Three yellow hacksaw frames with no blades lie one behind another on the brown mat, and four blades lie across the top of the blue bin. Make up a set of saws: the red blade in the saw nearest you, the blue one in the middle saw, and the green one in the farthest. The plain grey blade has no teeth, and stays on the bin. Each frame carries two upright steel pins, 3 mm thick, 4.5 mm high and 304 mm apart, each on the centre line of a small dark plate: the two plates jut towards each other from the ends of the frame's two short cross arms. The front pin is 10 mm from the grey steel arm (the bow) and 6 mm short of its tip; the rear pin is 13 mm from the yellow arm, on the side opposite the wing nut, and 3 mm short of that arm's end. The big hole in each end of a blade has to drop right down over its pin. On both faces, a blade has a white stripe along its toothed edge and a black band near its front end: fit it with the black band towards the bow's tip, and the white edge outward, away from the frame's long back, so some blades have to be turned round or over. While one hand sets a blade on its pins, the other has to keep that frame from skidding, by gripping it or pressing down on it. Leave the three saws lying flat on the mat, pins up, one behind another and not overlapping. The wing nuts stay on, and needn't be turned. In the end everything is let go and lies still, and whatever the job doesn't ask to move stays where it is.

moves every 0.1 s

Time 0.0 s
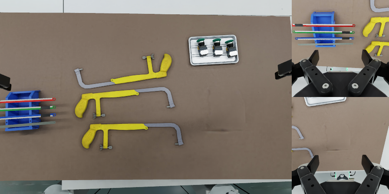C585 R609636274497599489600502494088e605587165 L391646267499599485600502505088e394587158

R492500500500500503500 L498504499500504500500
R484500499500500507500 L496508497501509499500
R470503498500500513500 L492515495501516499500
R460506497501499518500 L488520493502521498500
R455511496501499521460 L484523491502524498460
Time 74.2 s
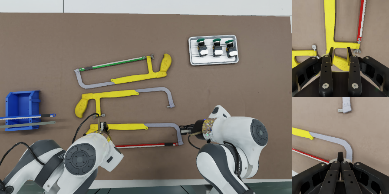C585 R543707233458591497590542513001e605584142 L464700225498600501505501400031e398586137

R507495518497501498500 L452490497
R507496520497501498500 L447491499
R507497517497501498500 L456492497
R507497518497501498500 L454493497499500498500
R508497518497500498500 L453494497
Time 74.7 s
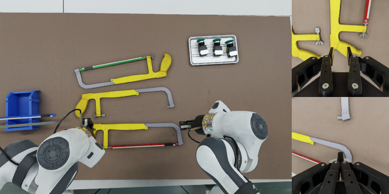C585 R543706238458591498590542512001e604584146 L450698229499600501505501400031e395586132

R508496520497500498500 L448495498
R508496517497500498500 L456495497
R508497518497500498500 L454496497
R508497519497499498500 L453496497
R508497521498499498500 L447496499
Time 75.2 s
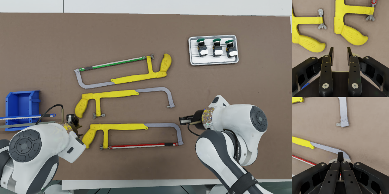C585 R543706243458591497590542511001e602584150 L436697232501600500506500400031e392586129

R508497518498499498500 L454496497
R509497518498499498500 L453496498
R509497519498499498500 L452496498
R509496521498499498500 L447496499
R509496518498498498500 L456497497
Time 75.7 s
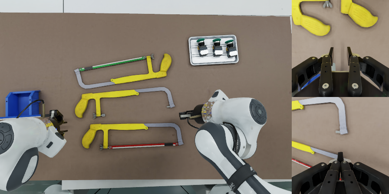C585 R543706248458591498590542511001e601585154 L421697236501600500507500400031e391587128

R509497518498498498500 L455497496
R509497519498498498500 L454497497
R510497521498499498500 L449496498
R510497518498499498500 L458496496
R510497519498499498500 L458496497
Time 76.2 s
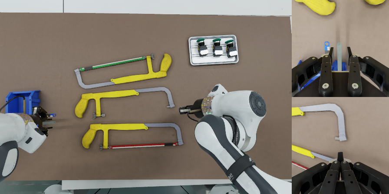C585 R543706253458591498590542510001e599585158 L406698239500600500507500400031e390587128

R510497520498498498500 L457496498500501501500
R510496522498498498500 L452496501
R510496519498498498500 L461496500
R510497520498499498500 L460497503
R510498520498499498500 L458498505
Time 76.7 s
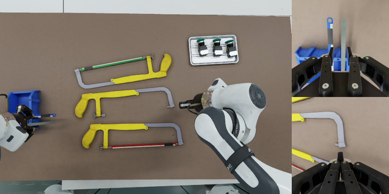C585 R543706258458591498590542511001e598586161 L393697241500600500508500400031e389587128

R510497521498499498500 L454499507
R510497519498498498500 L461500507
R510497518498498498500 L465501507
R510497517498498498500 L470502506
R510497515498498498500 L473502506
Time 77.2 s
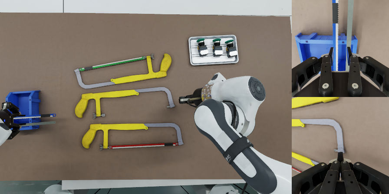C585 R543707263457590497590543511001e597587166 L379697243500600500508500400031e389586132

R510497514498499498500 L475502505
R511497511498499498500 L482501504
R511497510498499498500 L484501503
R511497509498499498500 L486501502
R510496509498498498500 L485501502
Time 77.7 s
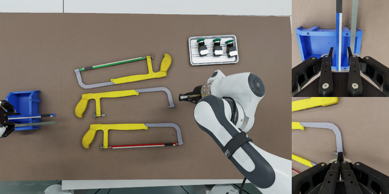C585 R543707265457590497590543510001e596588168 L374698245500600500508500400031e388586135

R510496510498498498500 L485501502
R510496509498498498500 L486501501
R511497510498499497500 L488502501
R511498510498499497500 L489503500
R511497509498499497500 L491503500
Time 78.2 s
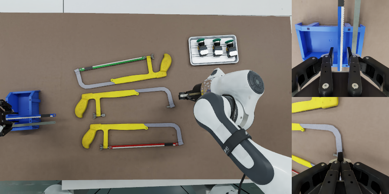C585 R543708267458591497590542511001e595589169 L371699245500600500508500400031e388586136

R511497507 L492502500
R511496506 L493500499
R511496505 L494499499
R511495505 L494498499
R511495505 L494498499
R511495505 L494499499
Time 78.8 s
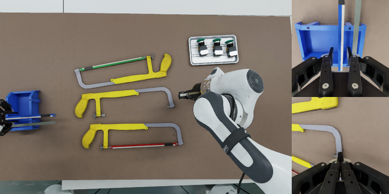C585 R543708267458591497590542511001e595589170 L370700246500600500507500400031e388586137

R511495504 L495499498
R511496504 L498499499
R509496504
R507497504
R506498503
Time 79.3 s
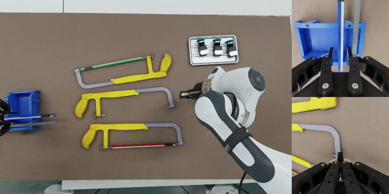C585 R544707268458591496590542511001e595589170 L369700245500600500507500400031e388586137

R506498503
R506498503
R506497503
R506497503
R505497503
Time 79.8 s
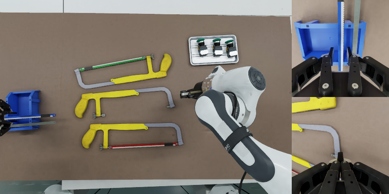C585 R545707268459591496590541512001e595589170 L369700246499600500506500400031e388586137

R504498502
R504498501
R503499501
R502499501
hold
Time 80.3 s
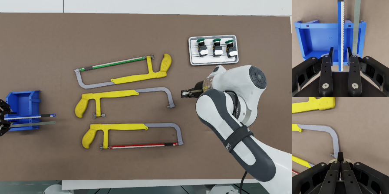C585 R545707268460591495591541511001e595589171 L369700246499600500506500400031e388586137

hold
L500504498500500499495
L500509498500500499495
L501513498500500499495
L501516498
L501517499
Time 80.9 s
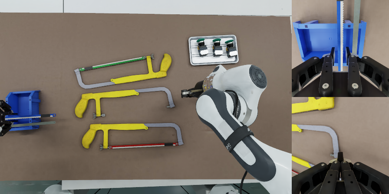C585 R546707269460591495591541511001e595589171 L369701245499600500506500400026e388586137

L500517499
L500516500
L500516500
L500514500
L500512500
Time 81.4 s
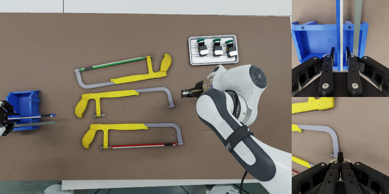C585 R546707269460591495591540511001e595589171 L369704245499600500505500400026e388586139

L500509500
L500507500
L500506500
L500506500
L500506500
L500506500
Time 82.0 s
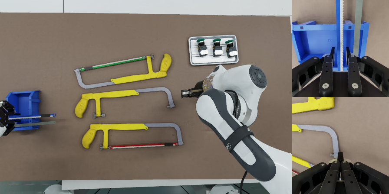C585 R546707269460591495591540511001e595589171 L369706245499600500505500400026e388586140

L501505500
L502503500
L504501501
L504499501
L503498501
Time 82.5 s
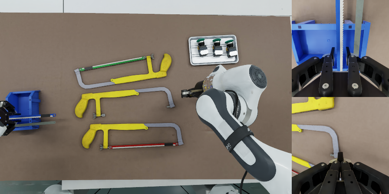C585 R546707269460591495591540511001e595589171 L369707245500600500506500400026e388586141

L503498501
L503498501
L503498501
L503498501
L502498500
L502498500
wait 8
L500498500500500500475
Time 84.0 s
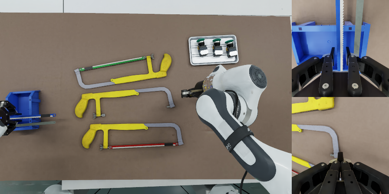C585 R546707269460591495591540511001e595589171 L369707245500600500506500400025e388586141

L500498500500500500475
L500498500500500500475
L500498500500500500488
L500498500500500500488
L500498500500500500488
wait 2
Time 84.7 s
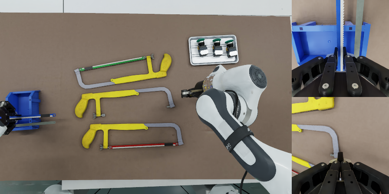C585 R546707269460591495591540511001e595589171 L369707245500600500506500400013e388586140

hold
hold
L504488499
L507476499
L520470500
L532469500500498500490
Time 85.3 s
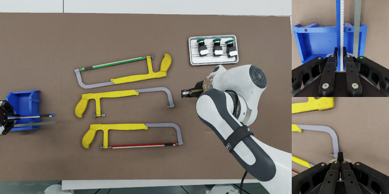C585 R546707269460591495591540511001e595589171 L372701246501600500505500400013e388586138

L542473500
L535482499
L536491500
L538497500499497501490
L544500501498497501490
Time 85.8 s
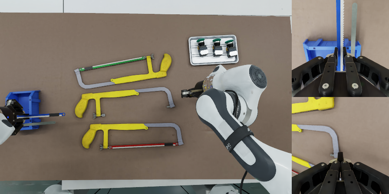C585 R546707269460591495591540511001e595589171 L386695246501600501506501400013e389586133

L537502500498497501490
L538502501499498501490
L539502502499497501490
L544502502499497501490
L536502503499497502490
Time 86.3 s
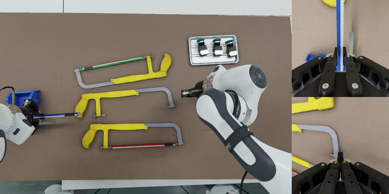C585 R546707269460591495591540511001e595589171 L402694246502600501506501400013e390586133

L538503504499498502490
L540504505498497502490
L545505506498497501490
L537507506498497501490
L539508507498498501490
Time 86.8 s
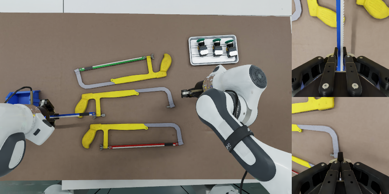C585 R546707269460591495591540511001e595589171 L416693246501600501507501400013e392586135

L540508507498497501490
L546508508498497502490
L539508508498497502490
L541510508498498501490
L543511508498498501490
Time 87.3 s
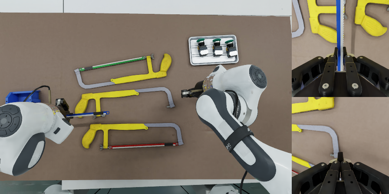C585 R546707269460591495591540511001e595589171 L429693247501600501508501400013e394585138

L547512508498497501490
L540511508498497501490
R498501500 L542513509498497501490
R497502500 L543515509499497501490
R496502499 L548517509499497501490
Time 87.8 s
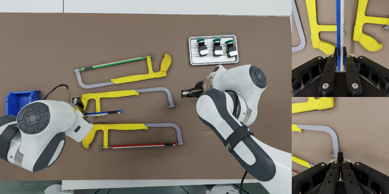C585 R546707269460591495591540511001e595589171 L445694248500600500509500400013e397586145

R496502500 L541516509
R494504499 L543518510
R492505499 L544519511
R491506499 L548520511
R491505500 L540519510
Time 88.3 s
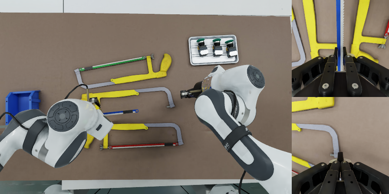C585 R545708268460592494591540511001e595589171 L460697248501600499510499401013e401586153

R490506501 L541521511
R488507502 L542523512
R486508502 L546525513501498502490
R487507502 L538523512
R485508502 L539526512
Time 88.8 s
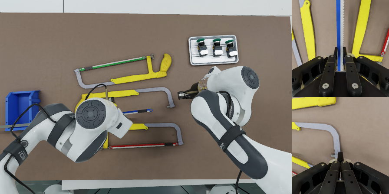C585 R543710267461592493591540512001e594590172 L473701248502600499511498401013e406588160

R484509502502502502500 L540528512
R482510502502502502500 L543529512
R484509502501503502500 L538527511
R484510502501503502500 L535527511
R484510502501503502500 L529527511
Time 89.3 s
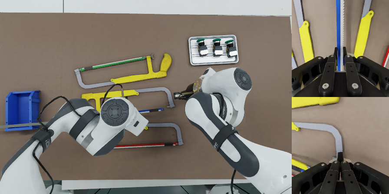C585 R539713267461592494591539512001e593591174 L487707249501600498511498401013e412592169

R484509502501503502500 L525526511
R484508502501503502500 L523524510
R487505503501503502500 L517520509
R488505503501503502500 L513519508
R488504503501503502500 L509519508
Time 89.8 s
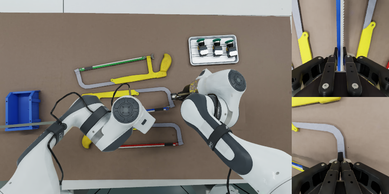C585 R537716266461592493591539512001e591591175 L492712250501600498511498401013e415595174

R487505503501503502500 L508520507
R487506503501503502500 L507521507
R488505504501502502500 L507519506
R489505504501502502500 L507519506
R490505505501503502500 L506520506
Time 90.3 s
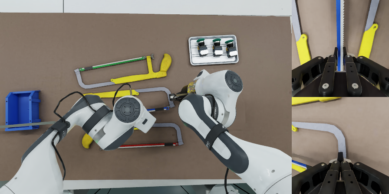C585 R536718266462592493591539512001e591592176 L493715251501600498511498401013e416596176

R490503505502503502500 L506517506
R491502505502503503500 L505516506
R491501504501502503500 L505513506
R492500503501502502500 L505512506
R492500503501502502500 L505511506
